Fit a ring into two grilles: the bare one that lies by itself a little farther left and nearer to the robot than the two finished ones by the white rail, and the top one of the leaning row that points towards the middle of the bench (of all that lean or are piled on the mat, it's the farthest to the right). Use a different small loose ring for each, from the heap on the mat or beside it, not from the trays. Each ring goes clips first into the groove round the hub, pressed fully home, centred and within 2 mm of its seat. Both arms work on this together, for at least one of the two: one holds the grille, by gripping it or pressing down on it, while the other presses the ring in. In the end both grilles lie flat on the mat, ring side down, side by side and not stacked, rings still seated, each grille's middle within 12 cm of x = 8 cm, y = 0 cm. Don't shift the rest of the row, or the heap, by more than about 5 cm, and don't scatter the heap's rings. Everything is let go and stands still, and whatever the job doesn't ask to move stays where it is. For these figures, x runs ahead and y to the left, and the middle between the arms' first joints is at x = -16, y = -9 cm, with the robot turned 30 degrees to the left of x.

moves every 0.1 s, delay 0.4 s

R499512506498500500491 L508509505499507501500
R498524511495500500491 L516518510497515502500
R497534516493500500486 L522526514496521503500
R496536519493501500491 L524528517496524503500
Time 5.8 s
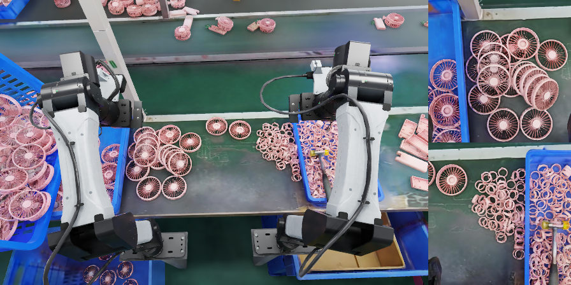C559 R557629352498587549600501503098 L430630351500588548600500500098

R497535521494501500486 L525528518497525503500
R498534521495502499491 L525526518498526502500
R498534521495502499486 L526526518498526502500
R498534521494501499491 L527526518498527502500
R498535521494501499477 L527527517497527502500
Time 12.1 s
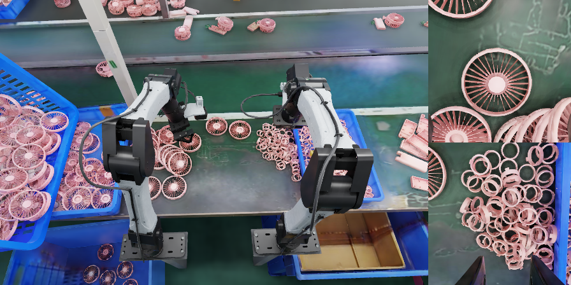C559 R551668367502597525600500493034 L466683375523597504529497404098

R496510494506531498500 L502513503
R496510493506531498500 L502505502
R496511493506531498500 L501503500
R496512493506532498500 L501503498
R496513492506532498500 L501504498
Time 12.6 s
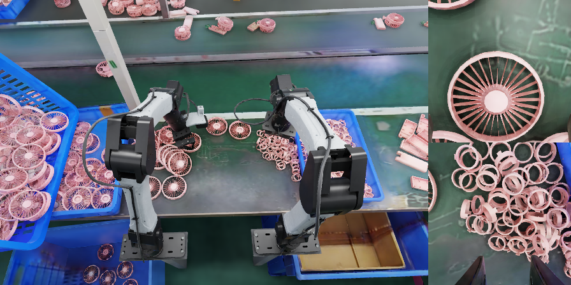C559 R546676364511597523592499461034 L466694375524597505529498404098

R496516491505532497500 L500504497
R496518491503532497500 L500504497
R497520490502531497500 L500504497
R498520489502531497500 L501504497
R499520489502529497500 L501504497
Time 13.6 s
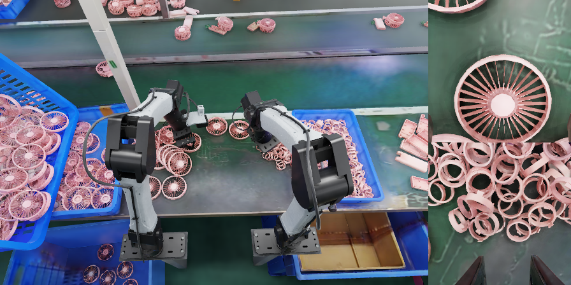C559 R538687360526595517549503413034 L467694376524597507529500404098

R508512496500503497500 L500504496
R508512496499502496500 L500504496
R508513495499501496500 L500503497
R509513495498501496500 L500503497
R509510494498501496500 L500503497
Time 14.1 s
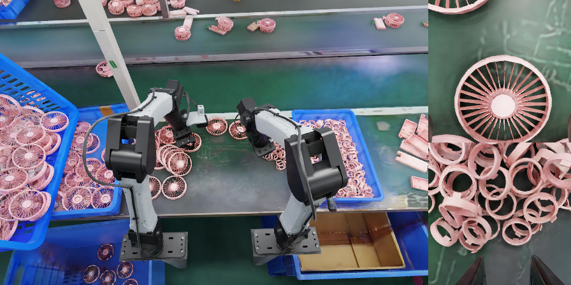C559 R538693359528595515535504406034 L467694376524597507529500404098

R508507495498501496500 L500503497
R508505494499501496500 L500503497
R509504493498501496500 L500503497
R509504492498501496500 L500502498
R508503493498501496500
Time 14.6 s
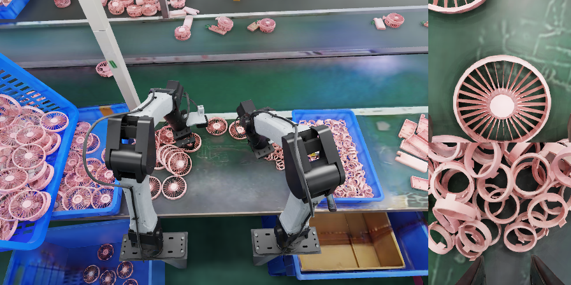C559 R538696360528595515534505406034 L467695376524597507529499404098

R508503493498501496500
R509503492498501496500
R508503492498500497500
R508503492498500497500
R508502492498500496500
R508502493498501497500
R508502493498501497500
R508502493498500497500
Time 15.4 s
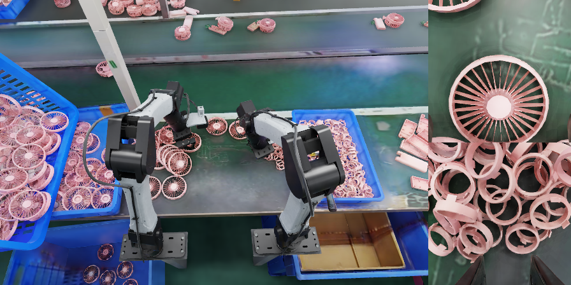C559 R538697360528595515534505406034 L467695376525597506529499404098

R508502493498500497500
R508502493498500497500
R508501493498501497500
R508502493497501497500
R508502492497501496500
R508501492497500496500
R508501492497500496500
R508501492497500496500
R508502492497500497500
R508502492497500497500
R508502493498501497500
R507502493498500497500
R507502493498500497500
R507502493498500497500
R506501493498500497500
R508501492498500497500
R509502491498500497500
R508502491498500497500
R507500493
R505498496
R504498498
R504498498
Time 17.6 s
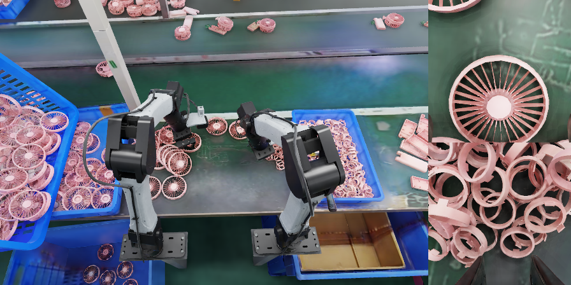C559 R539698359530594514533504406034 L467695376525597506529499404098

R504498498
R504498498
R504498498
R503498498
R502498498
R501499499
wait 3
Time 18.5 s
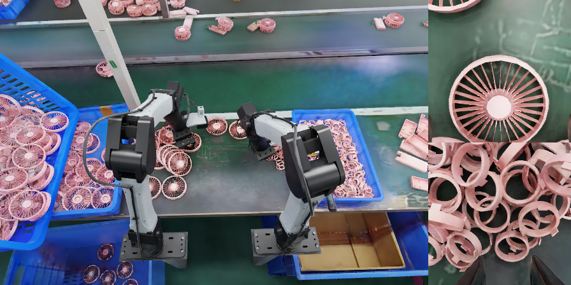C559 R540697358531594514533503406034 L467695376525597506529499404098

R501501499497501499500 L500503500
R502504498494501497500 L499506501
R503507499494501498500 L499509501
R503509499496501498500 L500510501
R503507498 L500507501
R503504499 L501506502
R502503499 L500506502
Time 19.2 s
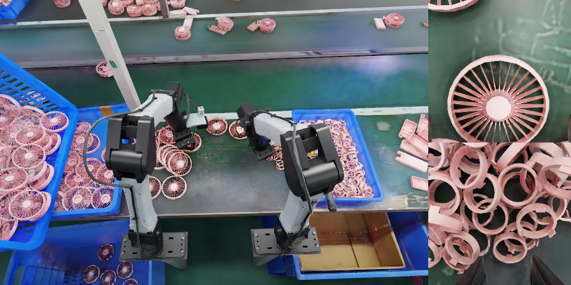C559 R540698358533594511533500406034 L467696375525597506529498404098

R502503499 L500506502
R502503499 L500504501
R502503499 L501502502
R502503499
R502503499
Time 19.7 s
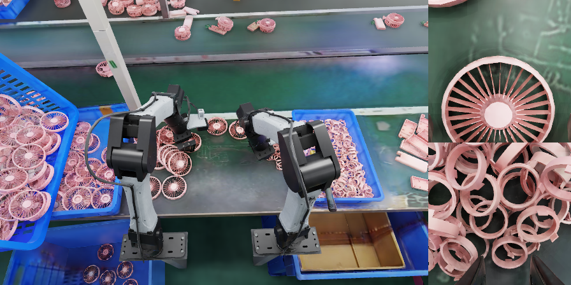C559 R540699358534594510533498406034 L467699375525597506529498404098

R501502499
hold
hold
hold
R500503499 L500502500
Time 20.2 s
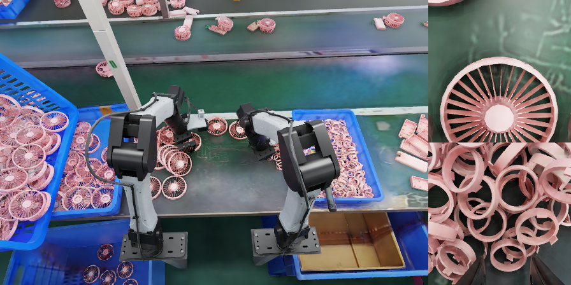C559 R541699358534594509533497406034 L467700376525597506529499404098

R501504500 L500505500
R502506500 L500508500
R502507500 L500509500
R502505499 L500506500
R501503499 L500502501
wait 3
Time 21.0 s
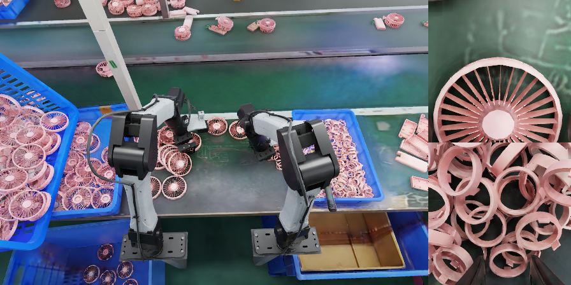C559 R541701358534594508532497405034 L467702375525597505529498404098

hold
hold
hold
hold
hold
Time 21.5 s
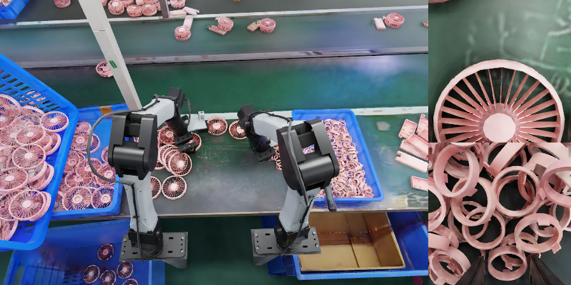C559 R541701358534594509532497405034 L467703376525597506529498404098

hold
R500499500500500500488 L499500500500500501482
R500499500500500500488 L499500500500500501482
R500499499499500500493 L499500500500500501490
R500499499499500500495 L499500500500500501492
R500500499499500500495 L499500500500500501492
R500499499499500500495 L499500500500500501492
R500499499499500500505
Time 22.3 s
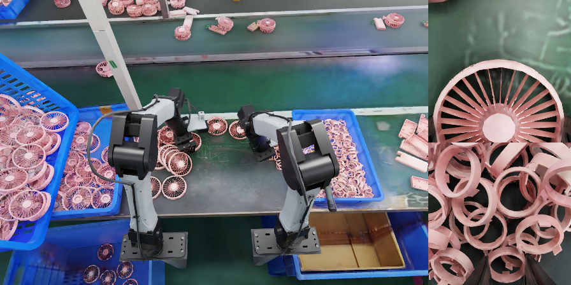C559 R541701358534594509532497405026 L467703376525597506529498404088

hold
R500490502 L506497499
R499481505 L513493497
R498469506 L517480498
R497461505 L520467499
R497457501 L523461495501497498490
R497454497 L519458494502492498490
R497453496501499501500 L520466482502484498490
R497455494500499502500 L523472474502478498490
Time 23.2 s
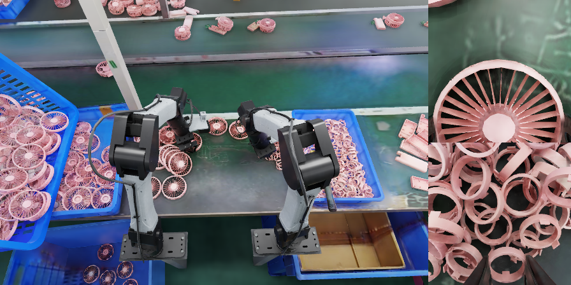C559 R541697360535593508532496405026 L469702375523597505527498404088

R498466493 L519480477502481498490
R501476487498495505500 L521485479502479498490
R503483480497491509500 L523487481504475498490
R502486482497491509500 L517488486504478498490
R502490477496488512500 L522485483505477498490
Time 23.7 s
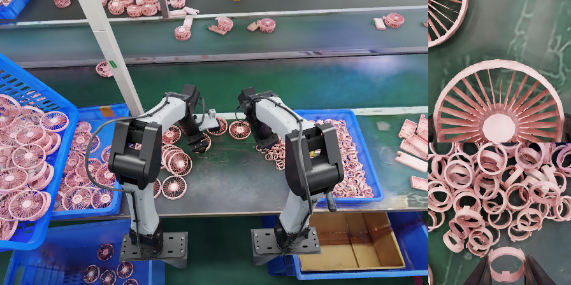C559 R541683361535593508532496405026 L478694368522597505536497407088

R501495475495484515500 L524484483506474497490
R500499477495486514500 L518486486505477497490
R499496479496485516500 L521486483505476497490
R498496479496483517500 L523486482505474497490
R496498481497485515500 L517488487505477497490
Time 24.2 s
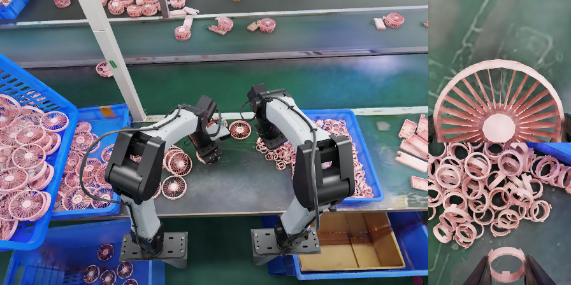C559 R545679355528596507540495409026 L487693357518598509555497416088

R498497478497484516500 L521487483505476496490
R497496477497482517500 L522487481505473496490
R496496481497484515500 L517487486505476496490
R493495488499488512500 L521487482505475496490
R489496495500492508500 L521487480505473496490
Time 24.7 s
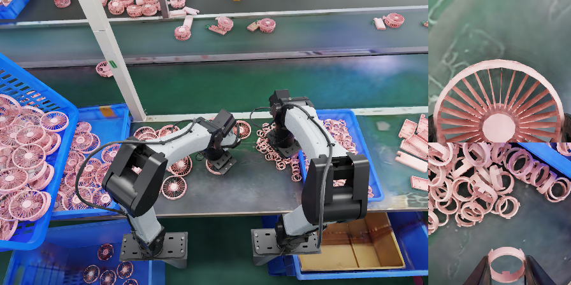C559 R550679346514599502553494416026 L496693347513598513572499430088

R488496498501495507500 L516488486505476497490
R490496499502497505500 L515495486504478497490
R491496499502498505500 L512500491504479497490
R491496499502498504500 L508501497504483497490
R492496500502499504500 L504509500503488498490
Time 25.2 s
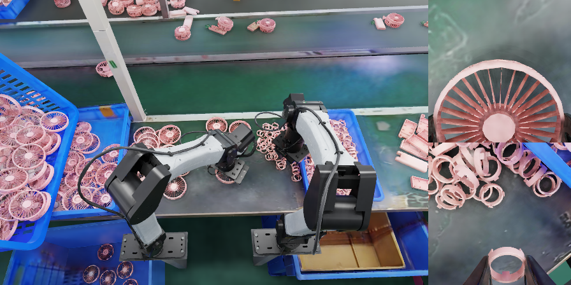C559 R552679341504600498564496423026 L505693337509598518586501449088

R492496500502499504500 L500514503503492499490
R492496500502499504500 L500516505503494499490
R492496500502499504500 L502513506503496499490
R492496500502499504500 L504508507503496498490
R492496500502499504500 L504503507503497497490
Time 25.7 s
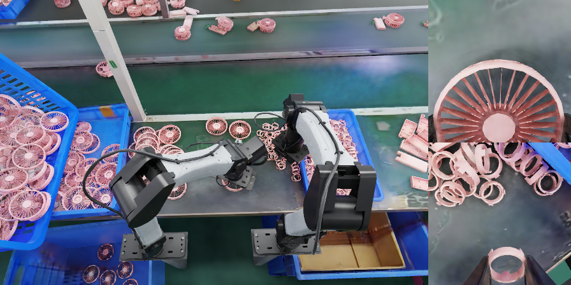C559 R551679341503600498565496424026 L508695332507598520593501464088

R492496500502499504500 L503503506503497498490
R492496500502499504500 L502505505503498498490
R493496500502499504500 L502507505503498498490
R495497500502500503500 L501508505503498499490
R496498500 L502504505503498499490
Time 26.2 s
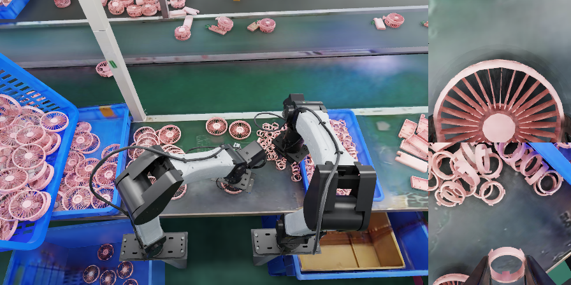C559 R551679341503600498565497424026 L508699332506598520594501466088

R498499500 L503501506503498499490
L503498506503498498490
L502498506503497498490
L502498506503498499490
L501499504502498499490
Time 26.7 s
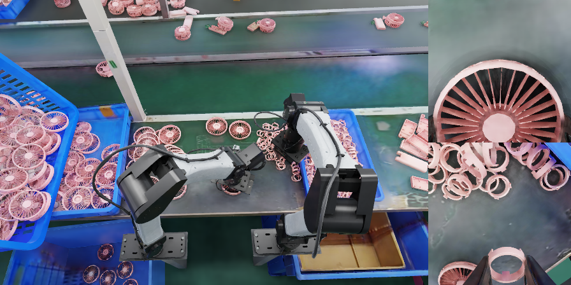C559 R550678341500600500566500424026 L508702332506598521594501466088

L501499504502498499490
L501499504502498499490
L501499504502498499490
L501499504502498499490
L501499504502498499490
L501499504
L500499503
L500499502
hold
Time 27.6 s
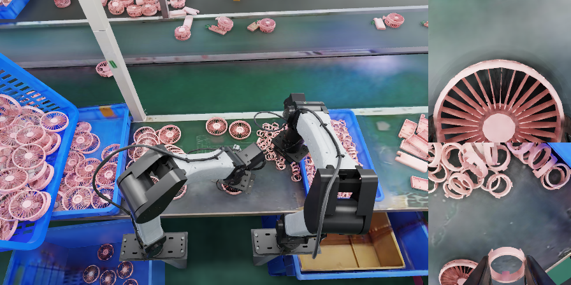C559 R549678341499600500566501424026 L509702332507597522594501466088

hold
L500500501501499500514
L500500500501499500511
L500500500500500500508
hold
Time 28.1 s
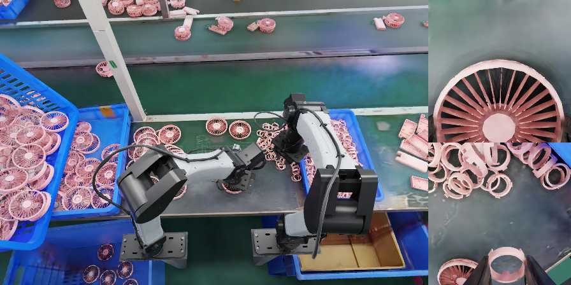C559 R549678340499600500566501424026 L509702333507597523594501467088

L500485499
L500470499
L501466499500497495493
L502464499501493489493
L499473497500488484485
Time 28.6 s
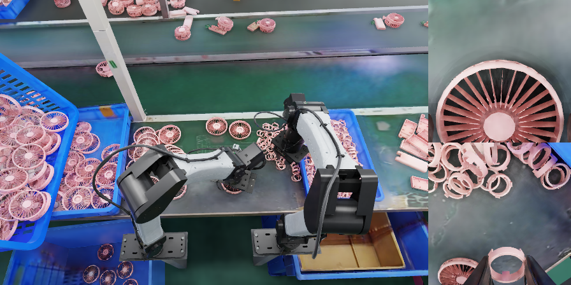C559 R549678340499600500566501424026 L509702333507597523595501468098

L497483495498485480488
L497491494497483478483
L502491495498482476489
L507488497499482474483
L510486499500482472488
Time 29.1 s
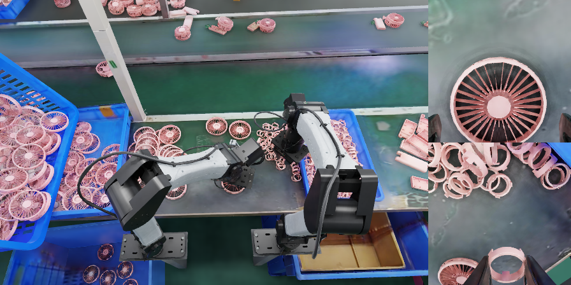C559 R549678340499600500565501424026 L508694333512596525597494475083

L510485501500482472483
L509485501500482472489
R485504498 L510484502500483472483
R471508496500501500500 L510483502501484472488
R471508496 L511483503501488477494
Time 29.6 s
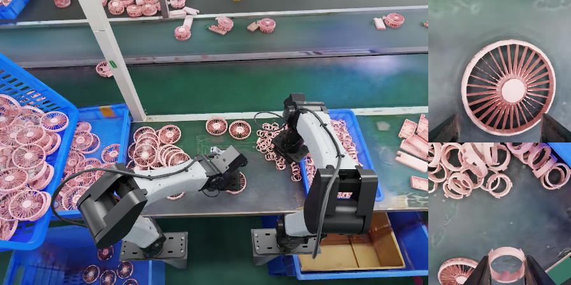C559 R549678340499600500565501424026 L503695329527592528596473498056

R470508499501504500500 L511483503501488477489
R467508501502506500500 L511482504501487477489
R471507502502506500500 L509484502501489480493
R469509501502506500500 L508484502501489479488
R467510501502507500500 L509483503502488478489
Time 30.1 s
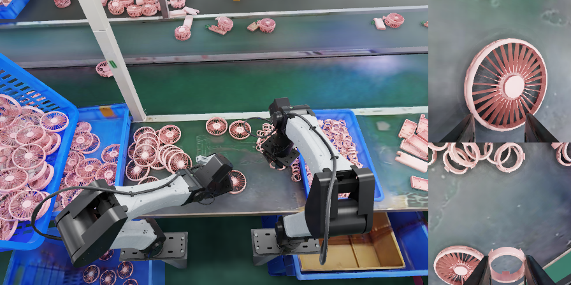C559 R540680337499600498567499426026 L503695328542583537584449518033

R471510501501506499500 L507484503502489480494
R468512501501506499500 L507483503503488480484
R467514501500508499500 L508480504503487478484
R472513501500507499500 L507481504503489480500
R473513502500506499500 L507485505503490483500
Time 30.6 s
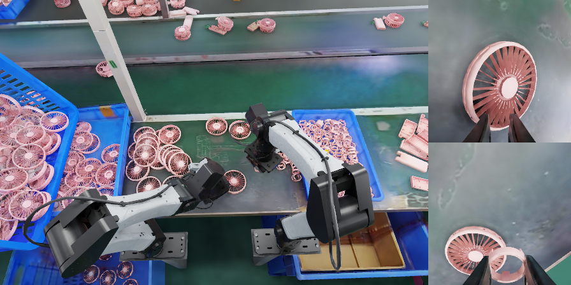C559 R528682335499600499567500425026 L501695327550575543571436530016

R476512503501506499500 L508487505504493486500
R477512503501506499500 L507490504504494488500
R483509504501504500500 L506491504503496490500
R491511506501504500500 L506495504503498492500
R495513507501503500500 L507497504503499493500
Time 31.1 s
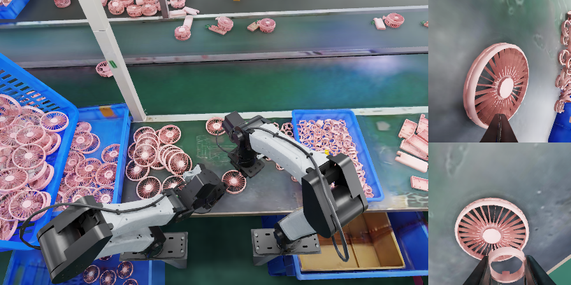C559 R515686333499600499564500423026 L501695326555566551554425539000

R496515505 L506500503503500495500
R497514503 L506496503504501495500
R497513503 L508491504504501494500
R498513503 L508488504504501494500
R499514503 L508489503504501495500
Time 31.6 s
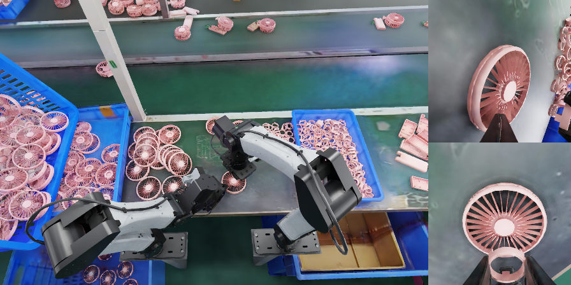C559 R510689333498600500561501421026 L501697326555564554549423541000

R500515503 L506490502503501496500
R499513503 L505491501503501497500
R499510503 L505492501502501497500
R499508503 L505492501502501497500
R500506503 L505492501502501497500
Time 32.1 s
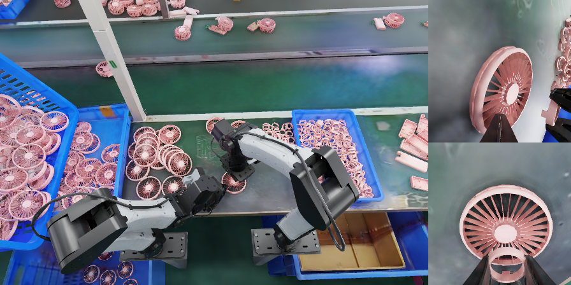C559 R510692333498600500561501421026 L501698327556562555547421540000

R500506502 L505492501502501497500
R501506501 L505492501502501497500
R501506501 L505492501502501497500
R501506501 L505492501502501497500
R500506501 L505492501502501497500
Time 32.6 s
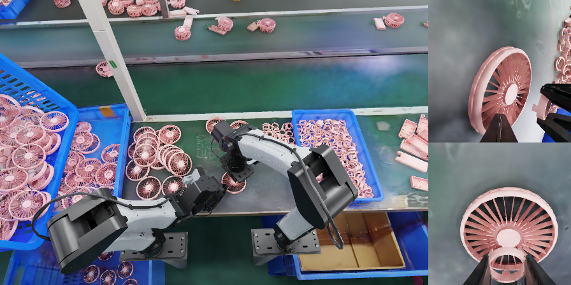C559 R509694333498600501561502420026 L501698327556562555547421540000

R501506501 L505492501502501497500
R501505501 L504492502502501497500
R501504501 L504493502502501498500
R500504501 L503495501
R501504501 L502497500
R501503501 L502497501
R501503501 L502497501
R501502501 L502497501
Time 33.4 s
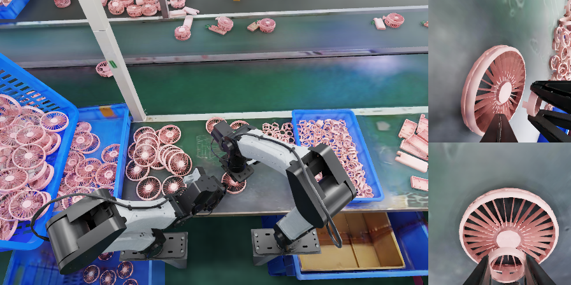C559 R509694333498600500561501420026 L502696327557560556546420539000

R501502501 L502497501
R501502501 L502497501
R501502501 L502497501
R501502501 L502497500
R501502501 L502497500
L502498500
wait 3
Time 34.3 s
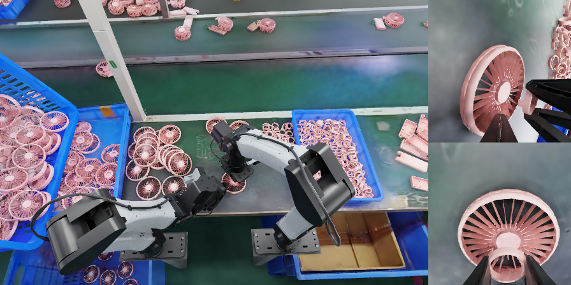C559 R509695333499600499561500420026 L502696327558559556545420539000

R501503499 L501505499
R501506498 L501510498
R501506497 L500511498
R500505499 L497514497
R499504500 L497512498
R499505500 L497513498
R500505499 L497512498
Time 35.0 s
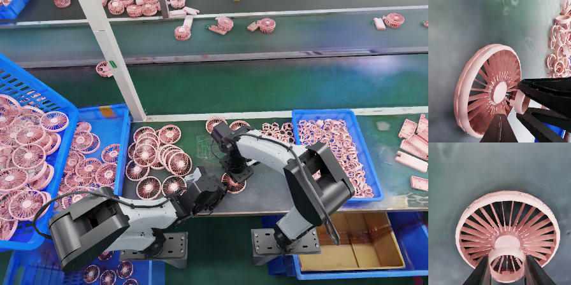C559 R510696333499600499561500420026 L503696327559559556545419538000

R500504499 L497512498
R500504500 L497512498
R499503500 L497510498
R499502500 L495509497
L494509496
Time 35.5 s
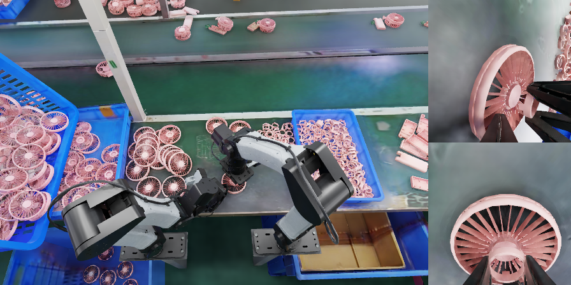C559 R510698333499600499561500420026 L503700327559559556545419538000

L493509496498500503500
L494509496498500503500
L494509496498500503500
L494509496498500503500
L494509496498500503500
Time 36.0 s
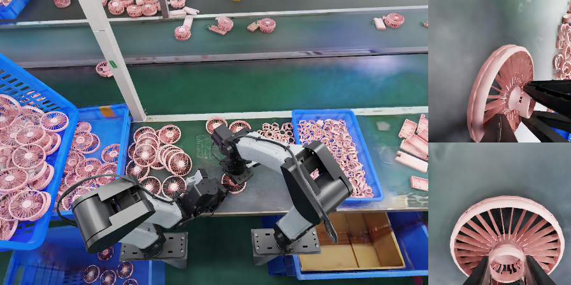C559 R509699333499600500561500420026 L504700328560557557544418537000

L494509496498500503500
L494509497498500503500
L494509497498500503500
L494509497498500503500
L495509496498500503500
L495509496498500503500
L495509496498500503500
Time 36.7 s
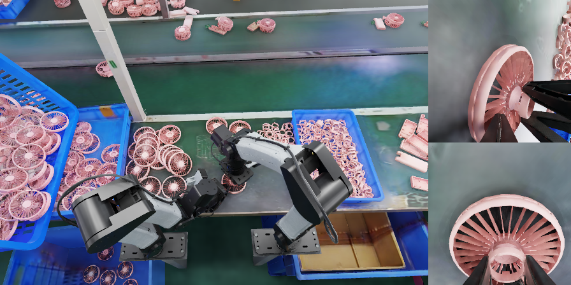C559 R509699333499600500561500420026 L504700328560556557543418536000

L495509497498500503500
L495509497498500503500
L495509497498500504500
L494509497498500504500
L494509497498500504500
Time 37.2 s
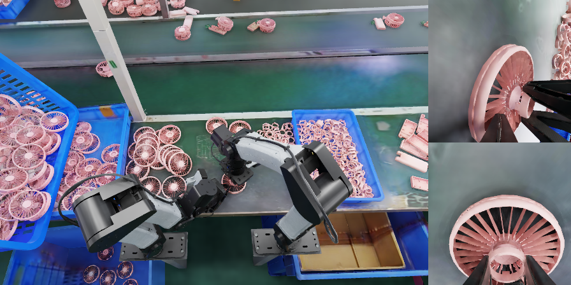C559 R510699333499600500561500420026 L503700328560556557543417536000

L494509497498500504500
L495509497498500504500
L495509497498500504500
L494509497498500504500
L494509497498500504500
R500501500 L494510497498500504500
R499502500 L494512497497500504500
R499505500 L495512497498500504500
R499506500 L495512496497500504500
R500507500 L494512495497500504500
R500507501 L493512496497500505500
R500507501 L493512496497500505500
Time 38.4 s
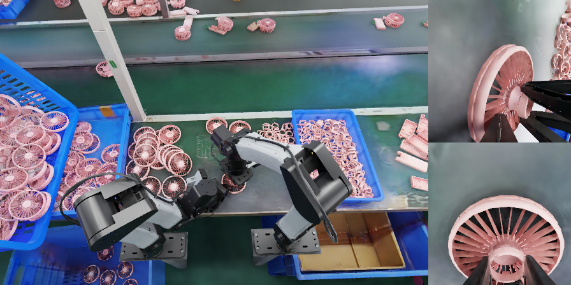C559 R510699332499600499561500420026 L504700328561555557542417536000

R501508500 L493512496497500505500
R501506500 L493512496497500505500
R501506500 L493512496497500505500
R501506500 L493511496497500505500
R501506500 L493511496497500504500
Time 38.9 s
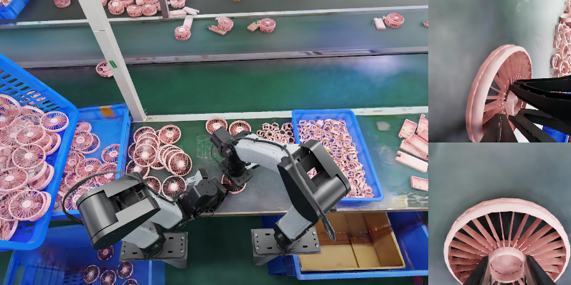C559 R509701332499600500561500421026 L504700328561555557542416535000

R501506501 L494511496497500504500
R501506501 L494511495497500504500
R501506500 L494511495497500504500
R501506500 L493511495497500505500
R501505500 L493511496497500505500
R501505500 L493511496497500504500
R501506500 L493510496497500504500
R501505501 L494510496497500504500
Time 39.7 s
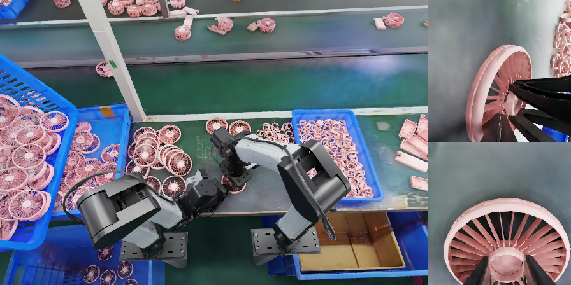C559 R509701332499600500561500421026 L504701328561555557542416535000

R501505500 L494511495497500505500
R501506500 L494510495497500504500
R501505500 L494510496497500504500
R501505501 L494509497497500504500
R501506500 L493510496497500504500
R501506500 L494509496497500504500
R501505500 L495509495497500504500
R501505500 L494509495497500504500
R501506500 L494509496497500504500
R501505501 L494510496497500504500
R501505500 L494509496497500504500
R501505500 L494509496497500504500
R501505500 L494509496497500504500
R500506500 L494509496497500504500
R499506500 L494509496497500504500
R498506499 L494510496497500504500
R497506499 L494509496497500504500
R497507499 L495509495497500504500
R497508499 L495509495497500504500
R497508499 L494509496498500504500
R497508499 L494509497498500504500
R498508498 L494509497498500504500
R498508498 L494509497498500504500
R498508498 L495509496498500504500
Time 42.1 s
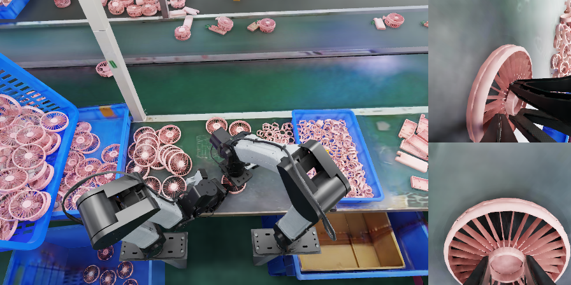C559 R509701332500600501561500421026 L504701328561555557542416535000

R498508498 L495509496498500504500
R498508498 L494509497498500503500
R498508498 L494509497498500503500
R498508498 L494509497498500503500
R498508498 L495509496498500504500
R498508498 L495509496497500504500
R499504499498501500517 L495509496498500504500
R500500500498501500517 L495509497498500504500
R500494500498501500511 L495509497498500504500
R502487496 L495509497498500504500
R502481496 L495509497498500504500
R500475500 L494509497498500504500
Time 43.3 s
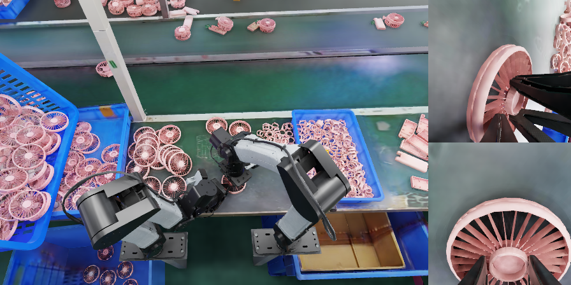C559 R509701333499600502561502421036 L504701328561555557542416535000

R499482501500501502480 L495509497498500504500
R499489501501501502480 L495509497497500504500
R499496501501501502489 L495509497497500503500
R499499501 L495509497497500503500
L495509496498500504500
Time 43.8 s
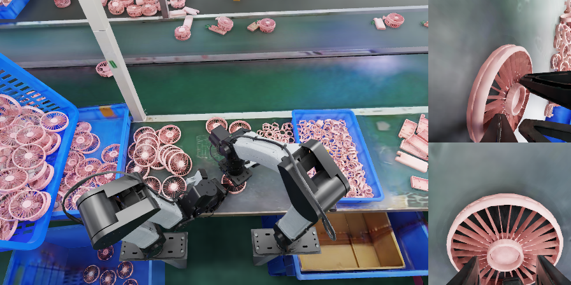C559 R509698332502600499561498421033 L504701328561555557542416535000

R499498501 L495509496498500504500
R499497502 L495509496497500504500
R499497502 L495509497497500503500
R499497502 L495509497498500503500
R499497501 L495509496498500504500
